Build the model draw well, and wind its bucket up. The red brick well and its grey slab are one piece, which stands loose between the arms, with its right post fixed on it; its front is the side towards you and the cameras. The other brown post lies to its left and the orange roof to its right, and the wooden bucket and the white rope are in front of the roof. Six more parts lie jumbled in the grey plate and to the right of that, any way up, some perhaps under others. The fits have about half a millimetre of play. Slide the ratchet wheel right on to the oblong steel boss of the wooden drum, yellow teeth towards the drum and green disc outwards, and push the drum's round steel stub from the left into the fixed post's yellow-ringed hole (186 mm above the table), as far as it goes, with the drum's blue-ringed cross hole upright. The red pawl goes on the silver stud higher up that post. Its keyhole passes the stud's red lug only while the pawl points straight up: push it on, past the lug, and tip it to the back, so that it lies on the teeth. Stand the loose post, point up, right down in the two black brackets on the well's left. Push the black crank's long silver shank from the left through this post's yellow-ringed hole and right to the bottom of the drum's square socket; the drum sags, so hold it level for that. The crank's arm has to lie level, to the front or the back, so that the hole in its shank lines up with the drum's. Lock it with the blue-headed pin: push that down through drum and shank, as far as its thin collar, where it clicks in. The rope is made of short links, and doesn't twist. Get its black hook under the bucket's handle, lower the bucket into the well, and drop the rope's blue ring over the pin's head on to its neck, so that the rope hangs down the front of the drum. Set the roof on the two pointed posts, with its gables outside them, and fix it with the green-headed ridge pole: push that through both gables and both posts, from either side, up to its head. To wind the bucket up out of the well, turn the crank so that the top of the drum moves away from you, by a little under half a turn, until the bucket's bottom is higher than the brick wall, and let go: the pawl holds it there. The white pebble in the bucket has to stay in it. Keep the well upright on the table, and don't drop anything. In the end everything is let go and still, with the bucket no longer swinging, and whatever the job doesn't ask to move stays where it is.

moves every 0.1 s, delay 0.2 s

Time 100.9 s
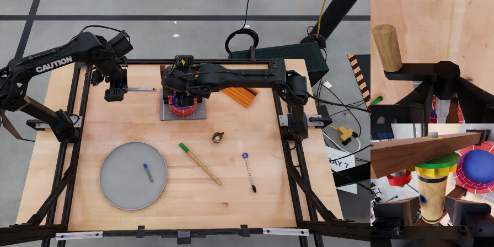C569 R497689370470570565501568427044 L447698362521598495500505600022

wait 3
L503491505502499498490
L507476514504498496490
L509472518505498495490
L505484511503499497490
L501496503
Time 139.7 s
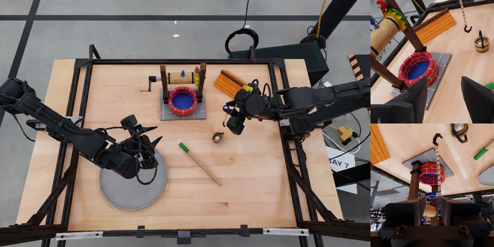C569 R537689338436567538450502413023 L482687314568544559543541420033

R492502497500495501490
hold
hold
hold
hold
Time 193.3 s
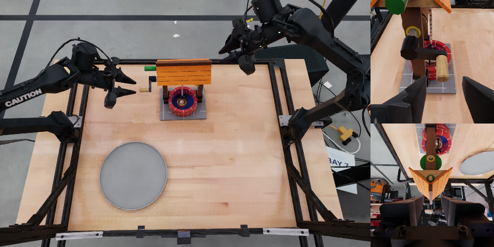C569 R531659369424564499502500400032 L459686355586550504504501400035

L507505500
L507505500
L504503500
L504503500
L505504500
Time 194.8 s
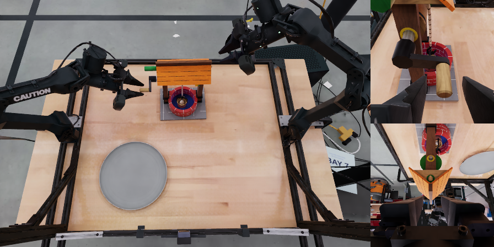C569 R531659369423564499502500400032 L466690355586550504503502400035

L504503500
L503504500
L502502500
L501501500500500501465
L501500500500500501465
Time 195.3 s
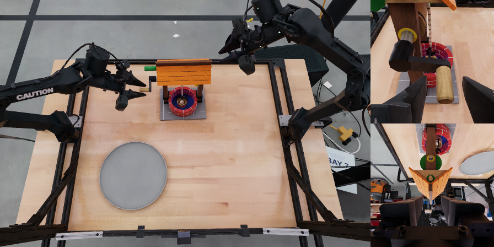C569 R531659369423564499502500400032 L468691355586550504503502400035

L500500500500500500477
L500501500499500500486
L500500500499500500486
L500499500500500500486
hold
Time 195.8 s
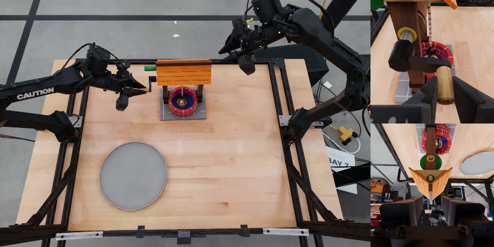C569 R531659369423564499502500400032 L468691355586551504504502400015

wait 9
L500500500
L500498500
L500493501
L500491501
L501488501
L501487503
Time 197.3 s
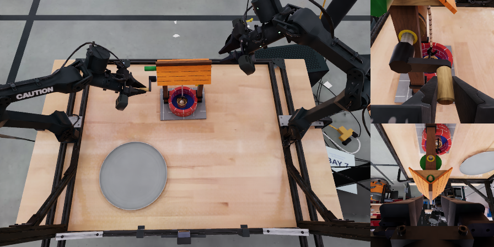C569 R531659369423564499502500400032 L468690355586551504504501400015

L500486505
L500487506
L500488508
L500489509
L500490510
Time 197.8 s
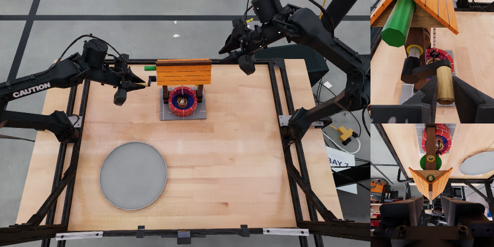C569 R531659369423564499502500400032 L468683358586551504504501400015

L500492511
L500494513
L500495513
L500496514
L500499514
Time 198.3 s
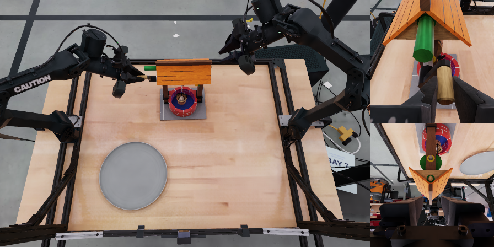C569 R531659369423564499502500400032 L467679362586551503503501400015

L500501514
L500502513
L500504513
L500506512
L500505507
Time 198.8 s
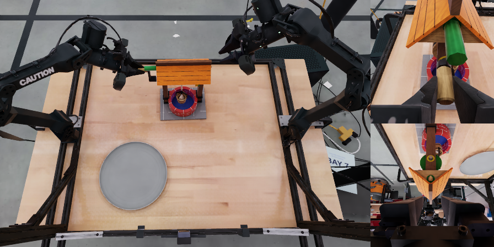C569 R531659369423564499502500400032 L467679370586550504504501400015

L500505507
L500506507
L500507506
L500507505
L500507505
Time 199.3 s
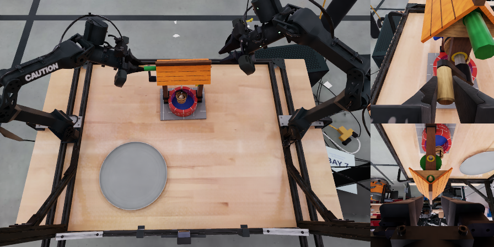C569 R531659369423564499502500400032 L467682374586550504504501400015

L500506504
L501506503
L500506503
L500506502
L500506502
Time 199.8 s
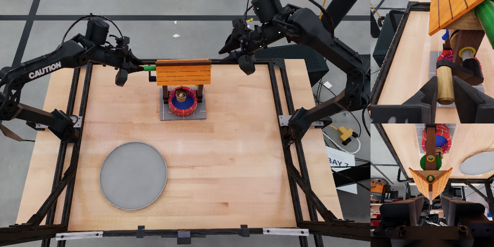C569 R531659369423564499502500400032 L467684376586550504504501400015

L500505502
L500504501
L500504501
L500502500
L500500499
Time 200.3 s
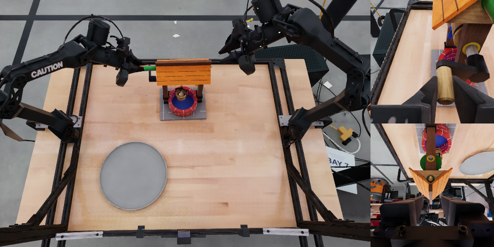C569 R531659369423564499502500400032 L467686377586550504504501400015

L501498498
L501496497
L500495497
L500494497
L500495498
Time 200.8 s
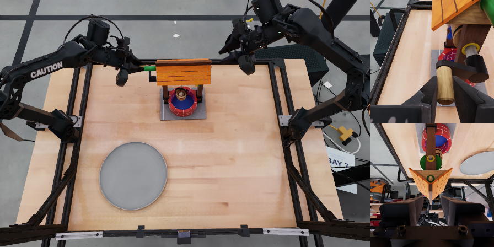C569 R531659369423564499502500400032 L467685376586551504504501400015

L501498498
hold
hold
hold
hold
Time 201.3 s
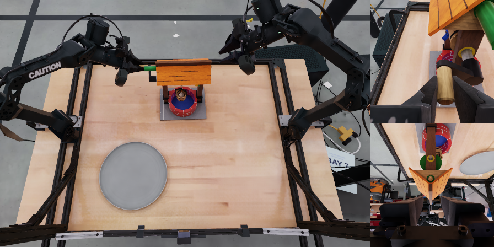C569 R531659369423564499502500400032 L467684375586551504504501400015

hold
hold
hold
L500500500501500500522
L500499500501500500522
L500500500500500500518
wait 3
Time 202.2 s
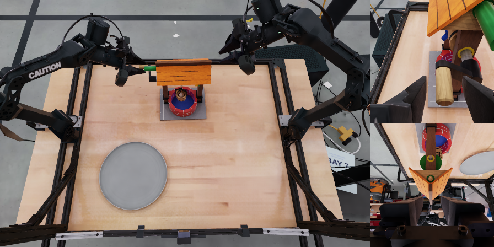C569 R531659369423564499502500400032 L467684375586551504504501400035

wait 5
L496498500
L493495500
L491492500
L490490499
L490491499
L490492499
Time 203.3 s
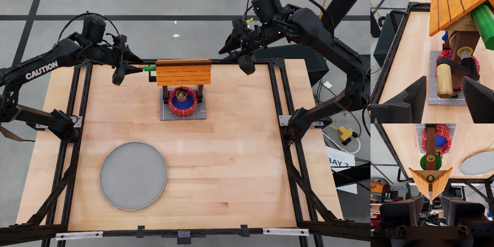C569 R531659369423564499502500400032 L464681375586551504504501400035

L489492499
L491492500
L493495500
L494495499
L497497499
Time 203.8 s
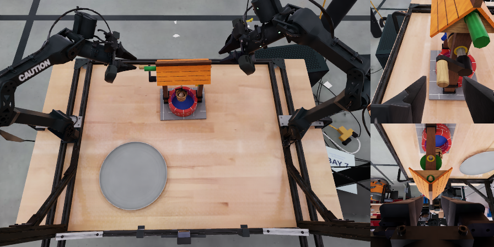C569 R531659369423564499502500400032 L459677375586551504504501400035

hold
hold
hold
hold
hold
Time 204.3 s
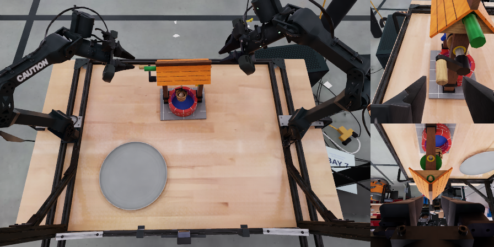C569 R531659369423564499502500400032 L458676375586550504504501400035

hold
hold
hold
hold
hold
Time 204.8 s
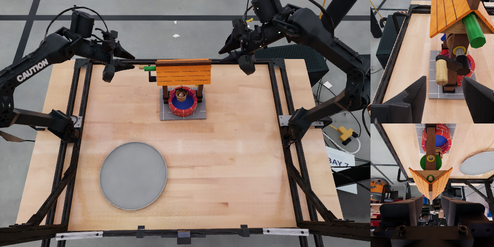C569 R531659369423564499502500400032 L458676375586550504504501400035

hold
hold
hold
hold
hold
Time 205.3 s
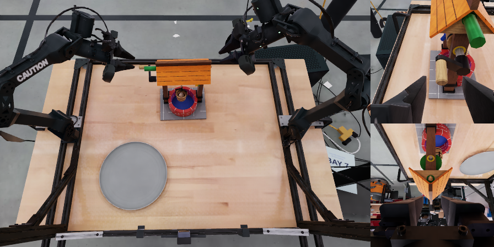C569 R531659369423564499502500400032 L458676375586550504504501400035

done
